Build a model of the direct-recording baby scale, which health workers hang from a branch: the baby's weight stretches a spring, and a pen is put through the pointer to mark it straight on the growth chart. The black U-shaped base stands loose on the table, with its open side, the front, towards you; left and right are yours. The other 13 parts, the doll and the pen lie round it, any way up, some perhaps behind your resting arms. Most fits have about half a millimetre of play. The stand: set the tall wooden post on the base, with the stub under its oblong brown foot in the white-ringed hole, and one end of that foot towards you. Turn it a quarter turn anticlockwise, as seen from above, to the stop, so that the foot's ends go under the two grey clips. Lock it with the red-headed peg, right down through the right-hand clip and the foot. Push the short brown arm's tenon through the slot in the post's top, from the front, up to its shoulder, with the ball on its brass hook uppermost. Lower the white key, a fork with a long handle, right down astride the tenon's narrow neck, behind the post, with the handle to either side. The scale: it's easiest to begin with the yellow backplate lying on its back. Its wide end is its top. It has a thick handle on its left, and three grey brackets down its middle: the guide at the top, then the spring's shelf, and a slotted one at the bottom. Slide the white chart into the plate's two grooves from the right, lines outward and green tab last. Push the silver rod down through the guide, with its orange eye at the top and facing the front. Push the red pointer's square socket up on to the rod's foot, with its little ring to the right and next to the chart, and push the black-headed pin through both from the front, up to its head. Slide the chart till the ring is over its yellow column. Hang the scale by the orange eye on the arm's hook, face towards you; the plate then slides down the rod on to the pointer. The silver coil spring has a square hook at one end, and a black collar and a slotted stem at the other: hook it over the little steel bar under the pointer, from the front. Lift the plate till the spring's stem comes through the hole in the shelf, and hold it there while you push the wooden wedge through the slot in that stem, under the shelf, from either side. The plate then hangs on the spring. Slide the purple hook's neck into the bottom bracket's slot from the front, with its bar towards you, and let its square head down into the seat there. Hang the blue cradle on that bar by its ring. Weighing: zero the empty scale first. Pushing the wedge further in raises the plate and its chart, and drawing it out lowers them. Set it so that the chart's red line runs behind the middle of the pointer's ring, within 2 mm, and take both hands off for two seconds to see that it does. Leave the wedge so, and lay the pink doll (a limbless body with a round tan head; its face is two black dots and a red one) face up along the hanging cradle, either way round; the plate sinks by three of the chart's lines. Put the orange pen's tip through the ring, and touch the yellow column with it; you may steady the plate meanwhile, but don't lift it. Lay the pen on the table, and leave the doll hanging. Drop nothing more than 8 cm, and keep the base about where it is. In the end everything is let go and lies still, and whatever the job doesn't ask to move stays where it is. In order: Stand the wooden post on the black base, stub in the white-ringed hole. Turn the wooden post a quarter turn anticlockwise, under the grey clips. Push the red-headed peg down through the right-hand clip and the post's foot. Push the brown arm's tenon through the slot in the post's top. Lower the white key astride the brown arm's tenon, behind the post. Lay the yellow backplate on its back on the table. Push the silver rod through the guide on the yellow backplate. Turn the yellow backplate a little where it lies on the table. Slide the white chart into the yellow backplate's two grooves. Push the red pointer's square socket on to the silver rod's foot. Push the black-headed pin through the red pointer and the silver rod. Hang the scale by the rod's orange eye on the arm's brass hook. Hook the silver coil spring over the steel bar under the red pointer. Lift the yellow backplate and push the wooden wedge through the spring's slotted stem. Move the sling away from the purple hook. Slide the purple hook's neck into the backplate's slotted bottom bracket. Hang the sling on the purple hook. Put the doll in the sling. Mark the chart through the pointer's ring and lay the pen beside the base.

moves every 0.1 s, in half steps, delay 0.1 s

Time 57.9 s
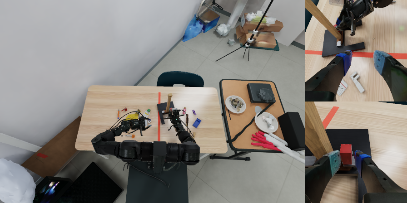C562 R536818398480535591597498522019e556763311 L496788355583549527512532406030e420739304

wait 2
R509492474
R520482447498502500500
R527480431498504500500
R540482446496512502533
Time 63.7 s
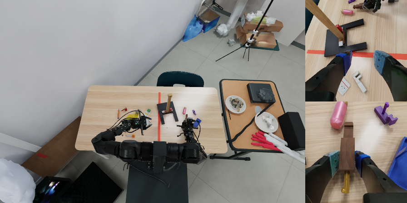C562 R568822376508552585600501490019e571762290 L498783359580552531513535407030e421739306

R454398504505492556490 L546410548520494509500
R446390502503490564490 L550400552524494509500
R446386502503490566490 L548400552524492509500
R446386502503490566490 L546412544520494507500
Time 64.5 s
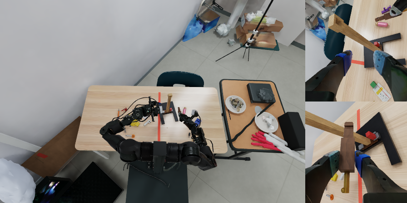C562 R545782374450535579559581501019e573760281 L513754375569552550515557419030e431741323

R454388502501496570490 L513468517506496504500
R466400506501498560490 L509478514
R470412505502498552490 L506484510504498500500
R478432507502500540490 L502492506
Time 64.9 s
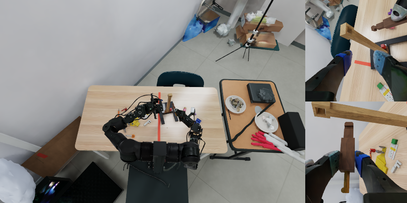C562 R535764373435512575519598501019e553768284 L515750377568552552516559421030e434741327

R482444507502500534490 L500496502
R493466516501502518490e459502532 L500496504
R497484526500504508490 L500496504
R503494526 L500496502
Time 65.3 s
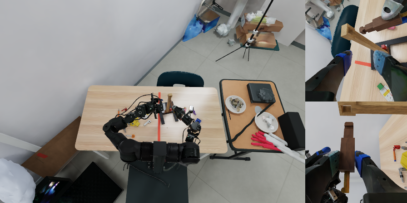C562 R531756376433501574504600502019e544770289 L515750378568551553516560421030e434740327

R503502518 L498496502e496488504
R505500512 Le496490502
R504500508e490500508
R504500506e490500506
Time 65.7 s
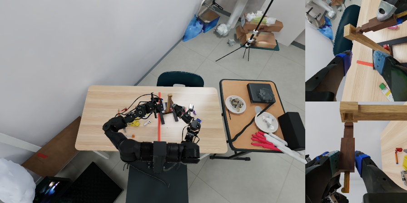C562 R531757378433501574504600501019e543769292 L515749378567551554516561422030e434740328

R506498504
R508500504
R506500502
R504500502
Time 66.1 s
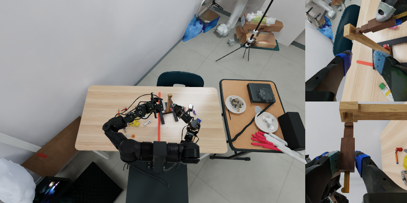C562 R531757378433501575503600502019e542769292 L515749378567551554516560422030e434739328

R504500502
hold
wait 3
R500500504
R500500508
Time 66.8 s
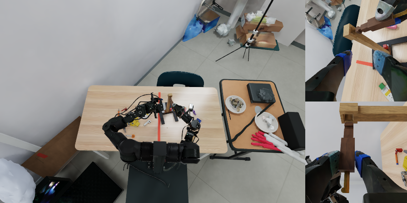C562 R531756379434501575503600501019e542769293 L515749378567551554516560422030e434739328

R500500508
R500500508
R500500506
hold
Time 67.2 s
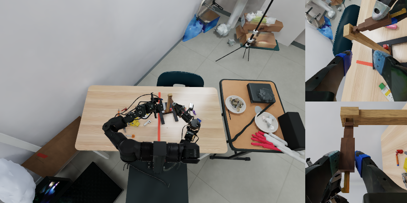C562 R532756380434500575502600502019e542769294 L515749378567551554516560422030e434739328

hold
hold
R498502502
R498502506
R498500506
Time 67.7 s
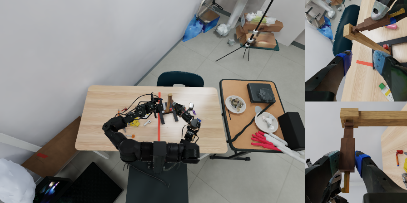C562 R532756380435501576502600501019e543769295 L515749378567551554516560422030e434739328

R498500504
R496500504
R496502504
R496500506
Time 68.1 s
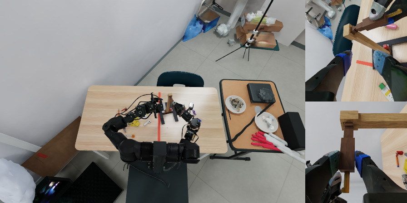C562 R532757382435501576502600501019e542769296 L515749378567551554516560422030e434739328

R496500510e490498510
R496498506e490498508
R496498502
hold
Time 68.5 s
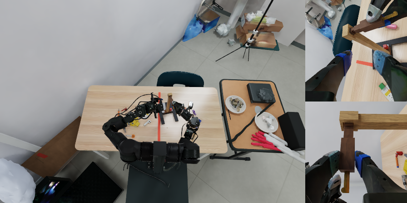C562 R531756383434501575503600501019e542769297 L515749378567551554516560422030e434739328

hold
R498502504
R496502510
R497500512
R497502514
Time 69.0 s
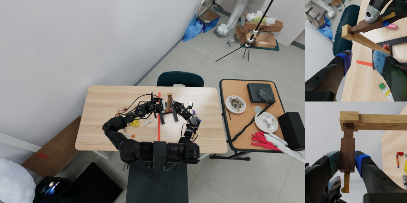C562 R531756384434501575502600501019e542769299 L515749378567551554516560422030e434739328

R499502516
R501502514
R501502514
R499502516
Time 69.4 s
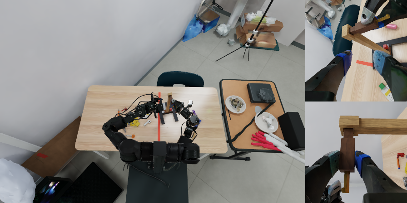C562 R530756386434500575502600501019e542768300 L515749378567551554516560422030e434739328

R499502514
R499502514
R499502516
R499502514
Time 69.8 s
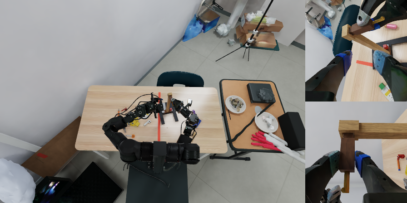C562 R530756389434500575502600501019e542768302 L515749378567551554516560422030e434739328

R501502514
R499502516
R499502514
R500500500500500500490
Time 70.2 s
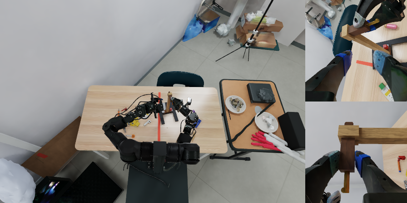C562 R529756391434500575502600501019e542767304 L515749378567551554516560422030e434739328

R500500500
R500500498
hold
R500500500500500500516 L488528497492494500516
R500498500500500500516 L474556493482486501516
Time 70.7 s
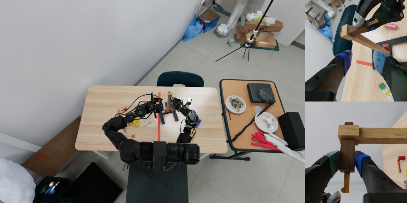C562 R530756391434500575502600501021e542767304 L514750379566551554518559422037e434740327

R500500500500500500512 L473562489480486503509
R519500477 L475558487482486501500
R540498456 L471562489482482501500
R546500452 L473562487480484501500
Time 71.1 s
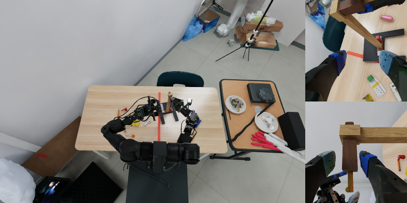C562 R533756387433500574502600501033e543768302 L509762377560558554528548417046e431742323

R527500475 L473562487480486501500
R508500492 L467566489480482501500
L471562489480484503500
L473560489480486501500
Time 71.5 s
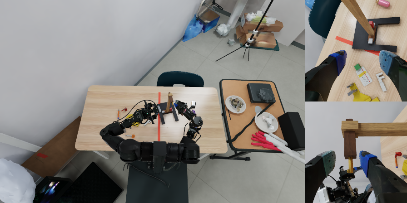C562 R536756384434501575503600501033e545769299 L503774374554566552536538415046e430744318

L470564491480482501500
L469562489482484501500e499518476
L471562487482484501500e501520478
L470564491480482499500
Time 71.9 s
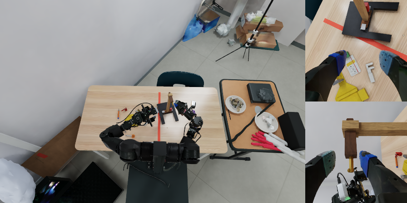C562 R536756383434500575502600501033e545769299 L497787372547574549547526415046e429747315

L474556493482484501500
L474558491482484501500
L471564489480482501500
L475560487480484499500
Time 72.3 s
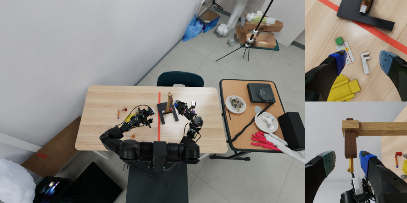C562 R536756383434501575502600501033e545769299 L491797371541579545556517419046e429748312

L475558489482484499500
L471566489480484499500
L475560487480486501500
L479552489484486501500
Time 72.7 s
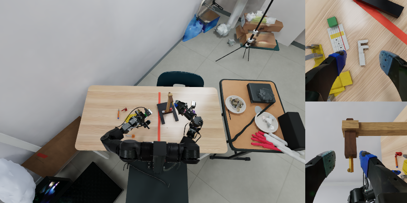C562 R536756383434501575502600501033e545769299 L485808369537584540565507424046e430750311

L485544489486488499500
L483542489486490501500
L488534493490492500500
L494526492492494498500
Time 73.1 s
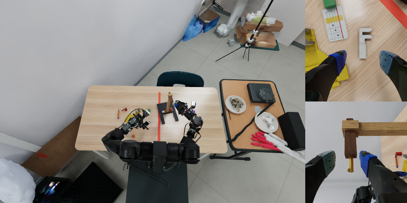C562 R536756383434501575502600501033e545769299 L482815368534587536570502429046e431752310

L496522490492496498500
L500520494
L504518498
L506518498
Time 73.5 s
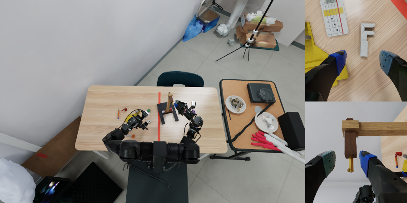C562 R536756383434501575502600501033e545769299 L481818367534588534572499431046e432753311

L506518498
L506516498
L504510498
L504506496
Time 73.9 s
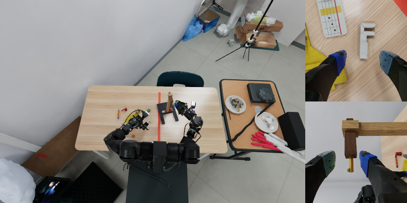C562 R536756383434501575502600501033e545769299 L482821368534588534572499431046e434754311

L504504496e506508494
L504504496
L504504496
L500504498
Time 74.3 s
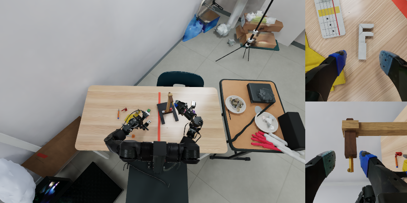C562 R536756383434501575502600501033e545769299 L482821367535588534572499430046e434755310

L502502498
hold
hold
hold
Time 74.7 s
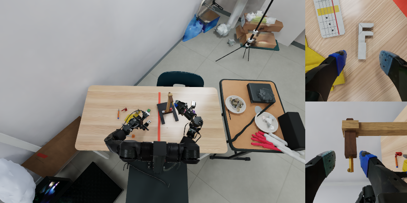C562 R536756383434501575502600501033e545769299 L482822367535588533572498430046e435755310

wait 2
L504514502498500500482
L506526506498500502482
L504528508498500502490
L502514508
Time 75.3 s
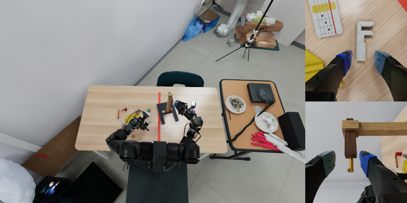C562 R536756383434501575502600501033e545769299 L483826367534589531572497430029e437756311

L500510510
L502510510
L502512508
L500512508
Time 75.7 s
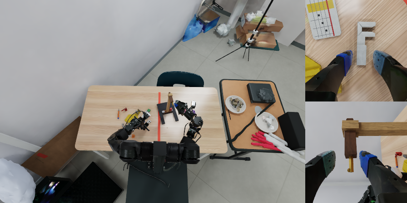C562 R536756383434501575502600501033e545769299 L484829368534589531572497430029e439757312

L502512508
L502512508
L502506508
L500500508502500500472
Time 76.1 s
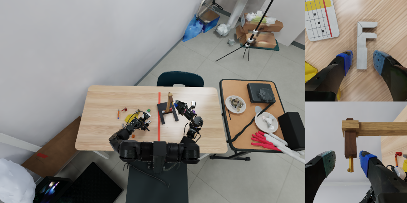C562 R536756383434501575502600501033e545769299 L484831368534589531572497430022e440758313

L498500502500500500472
L500500502500500500485
L500500502500500500488
L500500502500500500488
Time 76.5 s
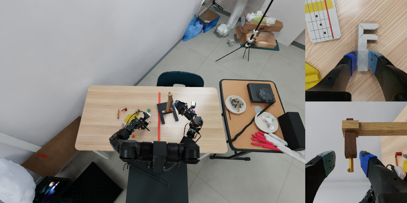C562 R536756383434501575502600501033e545769299 L484831369534589532571498430013e440758313

L500500502500500500488
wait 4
R504504494502500494500 L498488500
R510510490505500488500 L500478500
R517520479509498474500 L502450500504502500490
R525530469512496463500 L502432498506502502490
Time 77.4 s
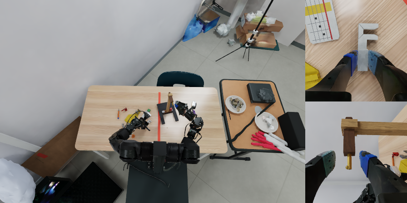C562 R538759380433505574515599506033e548769295 L484825368533589532571499429013e437756312

R536540456516496451500 L516408489518504507490
R542548450519496441500 L527394477529510513490
R546552444521496435500 L541388478537516514490
R547552442521494433500 L544388488541516518490
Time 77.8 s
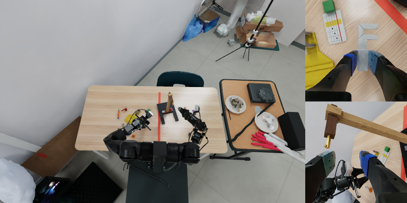C562 R546768370436522574553582521033e553768285 L488805366525584548565522428013e434753312

R549554442521496433500 L550388506545518520490
R550552444523496433500 L553386526549518522490
R547550442521494435500e515478423 L556388534551518522490e540514536
R547548442521494435500e511474423 L556392534551518522490e544512536
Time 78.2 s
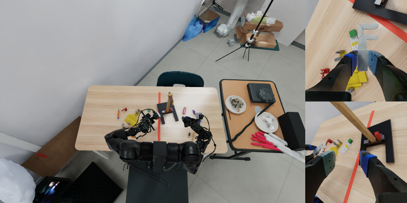C562 R555777360447536577581548533033e556766274 L496786371518569570552554434013e436753316

R538544448518496445500 L554396534549518524490
R528534459514496457500 L552394536549518526490
R521528467510494465500e542454444 L550392536551518526490
R511524471509494472500e528464459 L550394536551516526490e543502528
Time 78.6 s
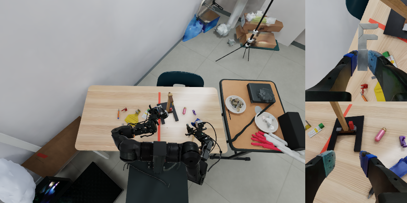C562 R563784351461543581592510538033e561759260 L508762380518539590527586457013e446753325

R509522476505496478500 L548402544551516526490e543502524
R507518480503496484500 L548410550549516524490
R505510488504498490500 L539432562543512522490
R504510490502500494500e525476485 L535454568535510518490
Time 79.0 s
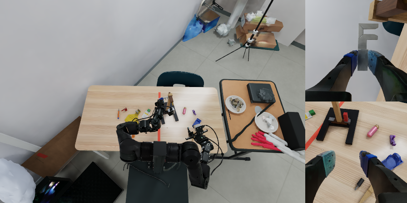C562 R565787348464545582591499540033e564755256 L516746390523514596511598483013e452751330

R502506494e537470486 L523480561527506515490e521496511
R496508494 L516486551523506511490e520506503
R494504498 L507512530508502506490
R496502500 L499528512
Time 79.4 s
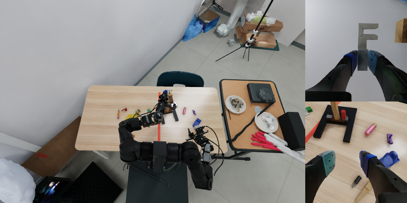C562 R566787347466546582592497540033e568751255 L520744400526501596501600498013e455750333

R496502498e534476498 L502526502
Re542468498 L502520498
R498506496 L502508498e505516488
Le503514488
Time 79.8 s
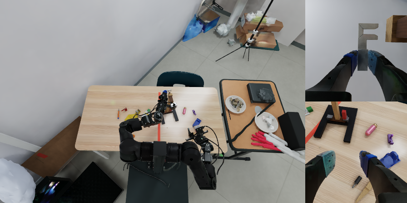C562 R565788347466546582592497540033e571749254 L520747400527501596501600499013e456751332

hold
hold
hold
hold
